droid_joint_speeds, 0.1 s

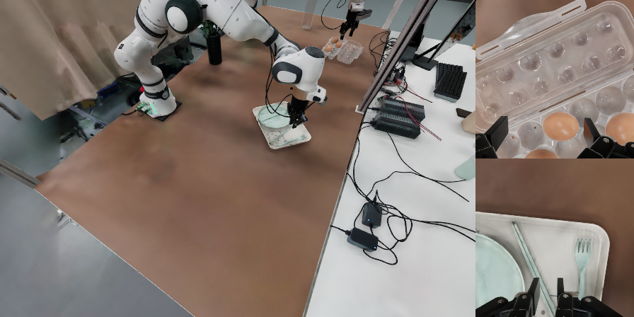R joints 13 44 0 -83 1 127 -40, 704 -360 73, 0 2 -100, 79 -61 -1, 24. L joints 13 42 -10 -86 5 133 33, 736 596 97, 10 -5 -99, -49 -87 0, 88. Camera 821 -1098 778, -29 50 -82, 87 49 -2

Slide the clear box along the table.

[0.15, -0.20, 0.01, -0.42, 0.00, 0.24, 0.07, 0.73, 0.09, 0.25, -0.17, 0.23, -0.07, 0.22, 0.43, 0.00]
